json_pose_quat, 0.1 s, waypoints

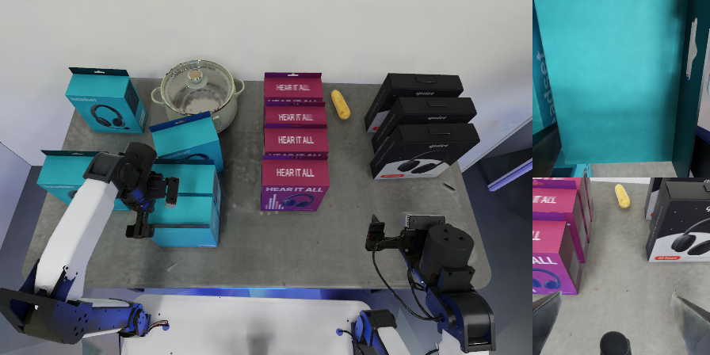R 214 -294 316, 79 2 -61, 3 -100 0, 88. L 252 262 186, 1 0 -100, -100 -3 -1, 87. Camera -9 -2 945, 44 -2 -90, 3 -100 4
{"right": {"position": [0.214, -0.294, 0.316], "rotation": [0.006, -0.898, -0.011, -0.439], "gripper": 0.088}, "left": {"position": [0.252, 0.262, 0.186], "rotation": [0.002, -0.717, 0.697, -0.004], "gripper": 0.087}}

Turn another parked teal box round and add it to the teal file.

{"right": {"position": [0.213, -0.294, 0.316], "rotation": [0.004, -0.898, -0.015, -0.439]}, "left": {"position": [0.255, 0.231, 0.184], "rotation": [0.010, -0.719, 0.695, -0.003], "gripper": 0.088}}
